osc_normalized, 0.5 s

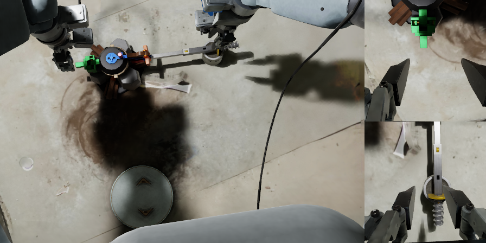R 533 -118 161, -1 24 -97, 100 1 -1, 35. L 532 247 178, 1 0 -100, -100 -1 -1, 61. Camera 117 19 1204, 20 -3 -98, -14 -99 0

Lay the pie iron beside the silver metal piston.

[0.001, -0.005, 0.000, 0.000, 0.000, 0.000, 0.29, 0.002, -0.001, -0.003, 0.000, 0.000, 0.000, -0.22]
